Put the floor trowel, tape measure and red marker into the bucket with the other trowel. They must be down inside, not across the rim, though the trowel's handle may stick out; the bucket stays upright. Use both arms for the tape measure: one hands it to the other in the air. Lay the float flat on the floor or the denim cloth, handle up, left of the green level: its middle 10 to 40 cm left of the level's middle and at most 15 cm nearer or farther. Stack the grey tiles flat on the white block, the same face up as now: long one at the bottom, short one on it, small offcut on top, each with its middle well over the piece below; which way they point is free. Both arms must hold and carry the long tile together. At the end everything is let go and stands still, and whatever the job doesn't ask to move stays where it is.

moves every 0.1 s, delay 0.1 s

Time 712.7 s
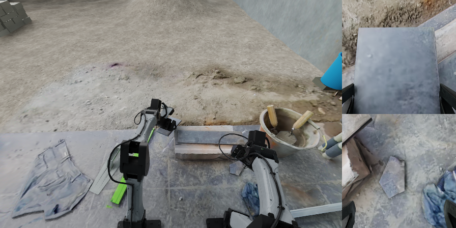C549 R592679327528592528572500430098 L499686390546582533579479442089

L540512490500520498490
L530513491499516498490
L532513488499517498490
L534513486500519499490
L539513484502522499490
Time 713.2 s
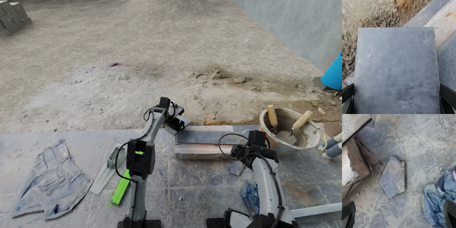C549 R592679327528592528572500430098 L510684389553580529568481429089

L544513481503524499490
L546514478502526499490
L544515478502526500490
L543516479502526500490
L543517479503526500490
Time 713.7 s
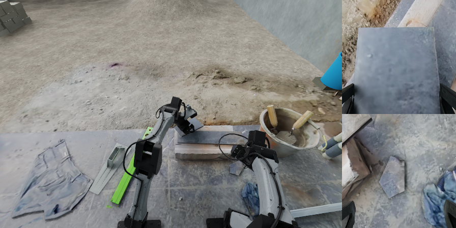C549 R592679327528592528572500430098 L529682383559578518543489410089

L531517484501520500490
L531518482502520500490
L532518482502520500490
L527519484501518500490
L528522482500517500490
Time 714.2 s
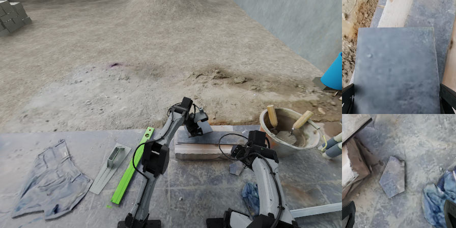C549 R592679327528592528572500430098 L541682379562578511523496403089

L524524483500516500490
L522524484499514500490
L518526486498512500490
L514527488497509500490
L511528490496507500490
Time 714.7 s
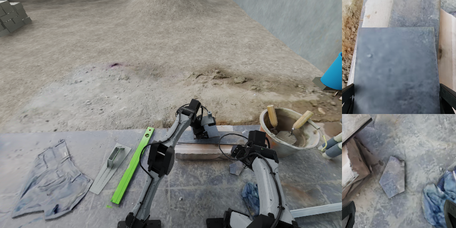C549 R592679327528592528572500430098 L550684375563577506508502400089

L509527492496506500490
L507527491495505500490
L506529491495505501490
L506531491494504501490
L505534490493504501490
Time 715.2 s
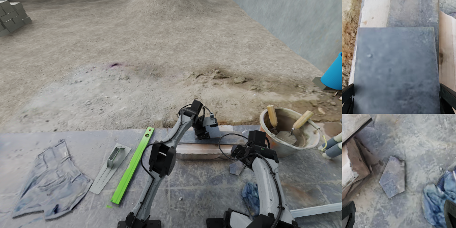C549 R592679327528592528572500430098 L553685375564576507505505400089

L504535490493503502490
L502536489491503502490
L500535488491503503490
L500533488491503503490
L500532489491503502490
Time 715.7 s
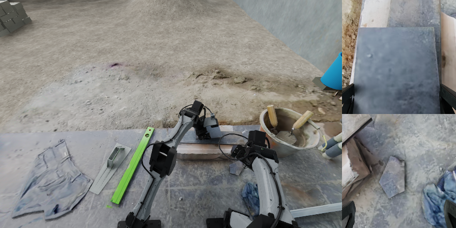C549 R592679327528592528572500430098 L554686376565576508504506400089

L500531489492503502490
L499528489492503502490
L499519492495502502490
L500506496
L500503497
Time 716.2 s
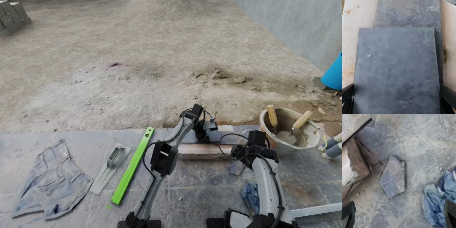C549 R592679327528592528572500430098 L554693374564577502502500400089

L500503497
L500503497
L500503498
L500503498
L500503498
L500503498
L500502498
L500502498
L501502499
L500502499
L501502499
L501502499
L500502499
L500502499
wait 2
R498513499500500500493 L500502500499500500514
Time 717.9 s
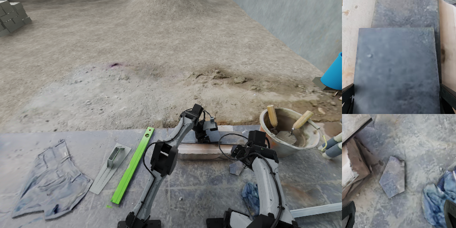C549 R592679327528592528572500430098 L554693373564577501501500400089

R496526498500499500493 L500502500499500500510
R493542497 L500497500501500499508
R491550498 L499491504504500499500
R492549500 L498483506506500499500
R494548501496503501500 L497477506507500499500
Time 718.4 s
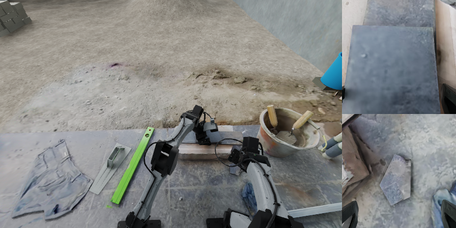C549 R589692329528591532574501433092 L555695372564577498501496400098

R499543500496503501500 L497471506508500498500
R502538499496503501500 L497466506509499497500
R503525497496503501500 L486456504507496499500
R502515495496503501500 L474446501504492502500
R502508496498503500500 L455438496501484505500
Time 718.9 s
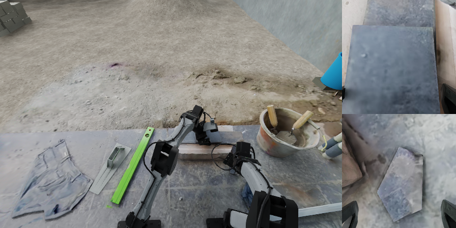C549 R588705331527591530574501433092 L554694370563578497503493400098

R502506496498503500500 L440432494501476508500
R502506496498503500500 L430432493501471509500
R502506496498502500500 L425438497503467510500
R502505496 L422451496502465512500
R502504497 L421461494501465513500
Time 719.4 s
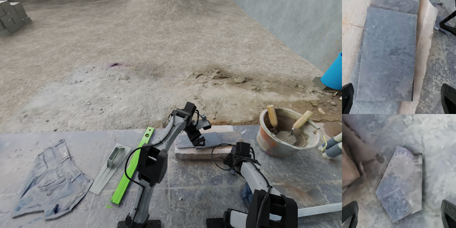C549 R588706330527592529573500432092 L533677359554584503533483407098

R502501499 L421464493502464513500
L420463491504464513500
L419462489505463512500
L419463488506463512500
L419466487506463512500
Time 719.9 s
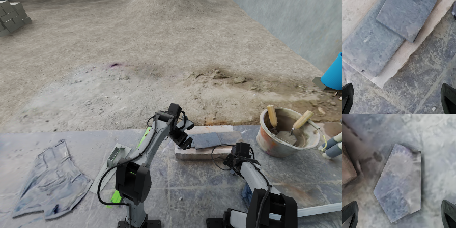C549 R589706330527592529573500431091 L511669350539591513566482427098

L419468485506463513500
L419470484507463513500
L419470482508463513500
L424472483508465513500
L430474484508468512500
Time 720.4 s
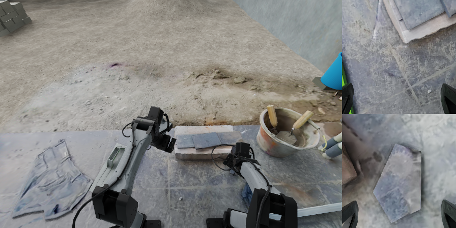C549 R589706330527592529573500431091 L486661340521595522592489462098

L449480492508478511500
L464486498508486509500
L475489501507492508500
L478489502507495507500
L478487502507496507500
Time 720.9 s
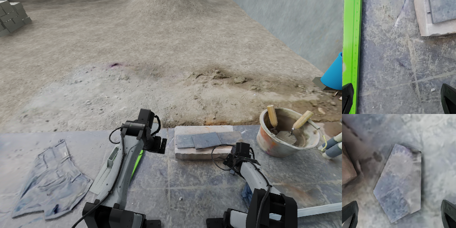C549 R589706330527592529573500431092 L477659336512596526598493481098

L479487502507496507500
L482488502507497506500
L488491502505499505500
L493495502503500503500
L497498503
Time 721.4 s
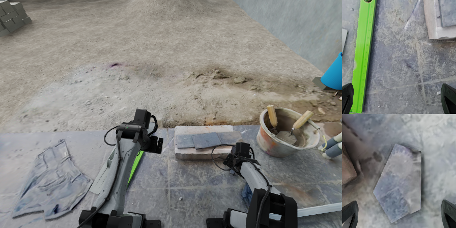C549 R589706330527592529573500431091 L471656336506595531599499484098

L499499503
L501499502
L501499502
L502499501
L502499501
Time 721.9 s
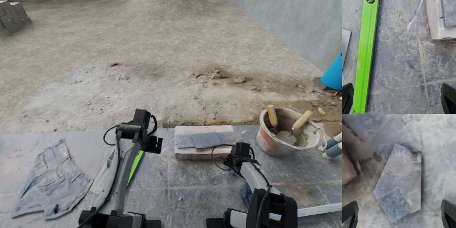C549 R589706330527592529573500431091 L471656336505595531599500484098

L501499501
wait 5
R500511504
R501521508
R500526503
R499525497496501501500
R499518497
R500516497
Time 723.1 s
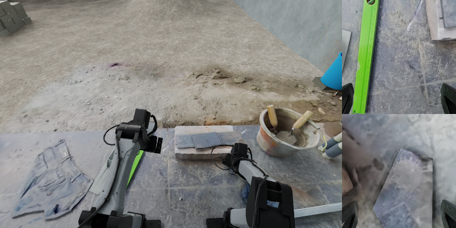C549 R590714334528591530573500431091 L471655336505595532599500484098

R499511495
R499507495
R499504495
R499504495
R499504495
R499504495
R499504495499500500460
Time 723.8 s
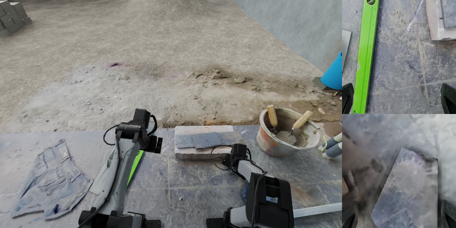C549 R590715334528591530572500431091 L471655336505595532599500484098

R499504495499500500460
R498504495498500501460
R497504496498500501460
R497504496498500501460
R498504496498500501460
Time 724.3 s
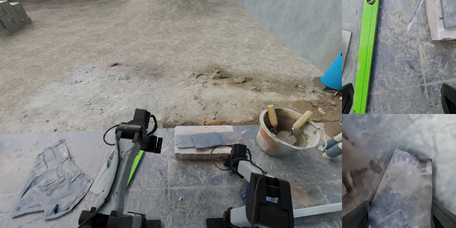C549 R590715334529591530572500431067 L471655336505595532599500484098

R501494497500501501490
R503484498502501500490
R503473495
R504464495504501500490
R502460498505499499490
R501457502506498499490
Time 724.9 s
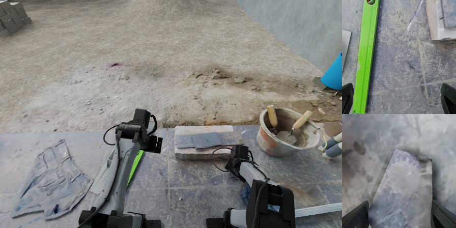C549 R589713326527594522571496429067 L471655336505595532599500484098

R502463510508497498490
R506468520510498497490
R507472522510498497490
R507474521509498497490
R507475521509498497490
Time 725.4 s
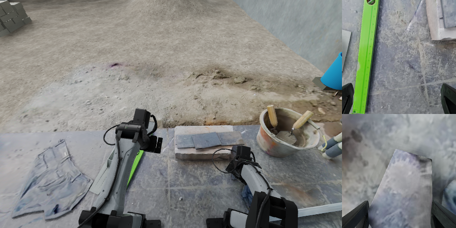C549 R588709322525595520571496430067 L471655336505595532599500484098

R507475521509498497490
R506479517508498497490
R503487510505499498490
R501495505
R501498503
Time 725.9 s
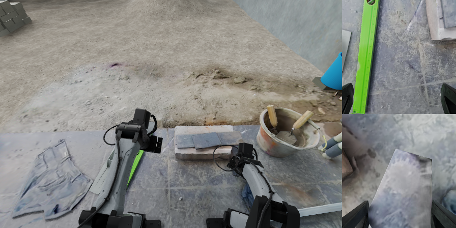C549 R589703327527592527572499431067 L471655336505595532599500484098

R500498502
hold
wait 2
R497490504497501500490
R493481508493503500490
R490474513491504500490
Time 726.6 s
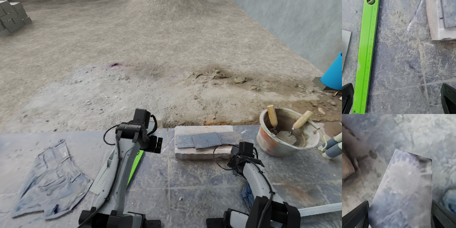C549 R589699328527593525572498431067 L471655336505595532599500484098

R488476515489506499490
R487479516489507499490
R486480519491507498490
R482484523493507497490
R479487526494506496490
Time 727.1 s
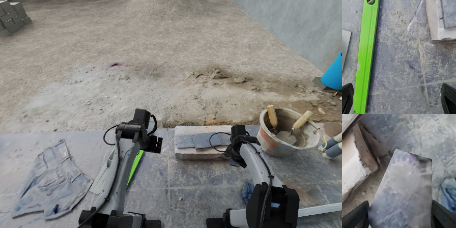C549 R582688335526596513571490430067 L471655336505595532599500484098

R482493522495506497490
R481498522497505497490
R478500523499504496490
R476502523499502496490
R475505523501502496490
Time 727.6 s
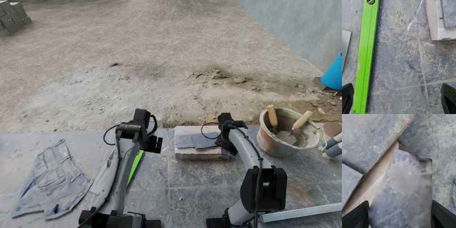C549 R571682348528595513570489429067 L471655336505595532599500484098

R474507524502501497490
R476508520502501497490
R473509522504500497490
R473510522505500497490
R475511520505499498490
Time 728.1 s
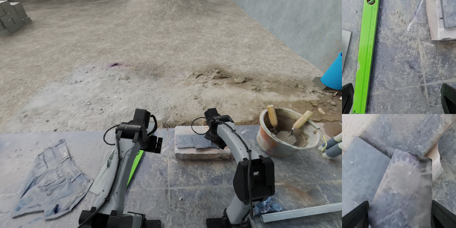C549 R559682358527594521572495430067 L471655336505595532599500484098

R479513515504500498490
R484514512503500498490
R486514509501500497490
R490517505500501497490
R493519503499501497490
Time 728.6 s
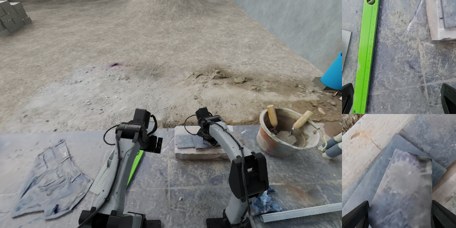C549 R551684364525592529574501432067 L471655336505595532599500484098

R496519501499501497490
R498520497497501496490
R500524494495501496490
R501528492494501496490
R502530491494501496490
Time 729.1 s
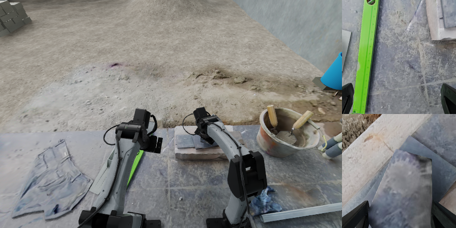C549 R549684367524591534574506433067 L471655336505595532599500484098

R503529489493501496490
R503526489493501496490
R503523490493501496490
R503522490493501496490
R503522490493501496490
R503521490494501496490
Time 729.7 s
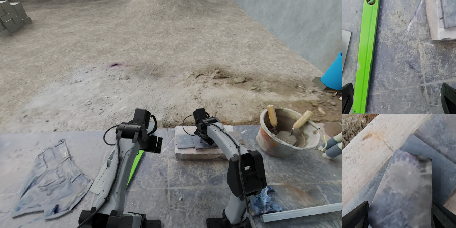C549 R549686367524591533574505432067 L471655336505595532599500484098

R502518490495501496490
R501511494497501497490
R500504498
hold
hold
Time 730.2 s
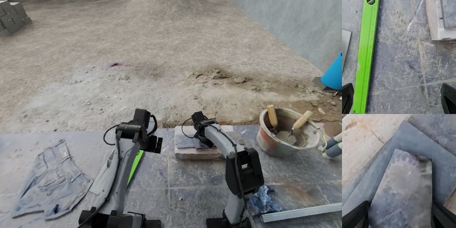C549 R550691365528592528573499431067 L471655336505595532599500484098

hold
hold
hold
R500500500500500500525
R500500500500500500525
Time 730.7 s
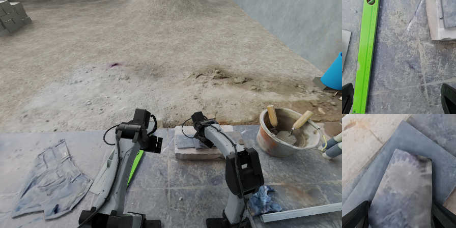C549 R550691365528592528573499431068 L471655336505595532599500484098

R500500500500500501521
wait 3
R499497500
R499493500502500501500
R499490500503500502500
R499486500504500502500
R499482501505500502500
R499479501506500502500
R499468493505500502500
R499458485504500502500
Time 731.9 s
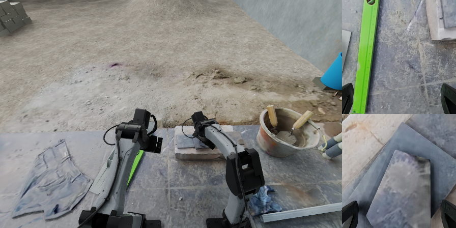C549 R550689364528591529573500431091 L471655336505595532599500484098

R500450471503500502500
R501446464505500502500
R502444458505500502500
R505449453504500501500
R505459456
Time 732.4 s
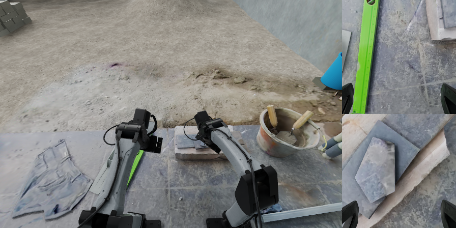C549 R552672347528592527573498432091 L471655336505595532599500484098

R505466462502501501500
R504478477
R503486489
R501491497
R501492497
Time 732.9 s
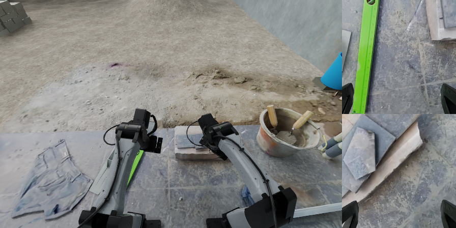C549 R553665338528592527573498431091 L471655336505595532599500484098

R501492497
R501492497
R500492498
R500493499
R500496501
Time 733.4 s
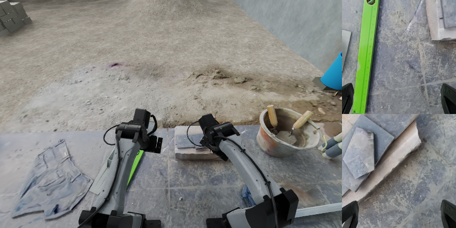C549 R553664337528592527573499431091 L471655336505595532599500484098

R500497501
R500498501
R500498502
R500498501
R500498501
R500498501
R500498501
R500498501
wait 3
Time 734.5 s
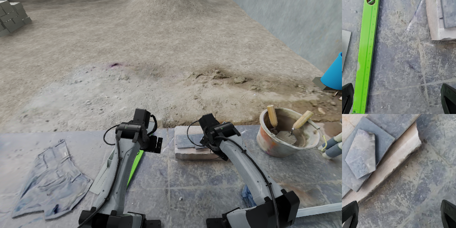C549 R553664338528592528573499431091 L471655336505595532599500484098

hold
hold
hold
hold
hold
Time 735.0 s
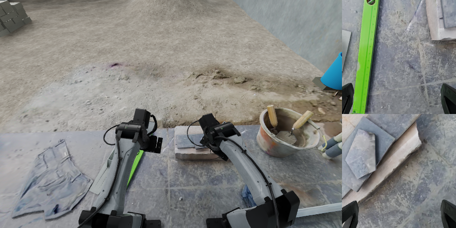C549 R553664338528592528573499431091 L471655336505595532599500484098

hold
hold
hold
hold
hold
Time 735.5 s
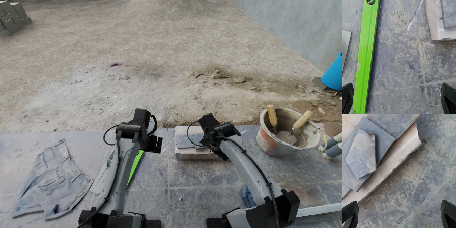C549 R553664338528592528573499431091 L471655336505595532599500484098

done
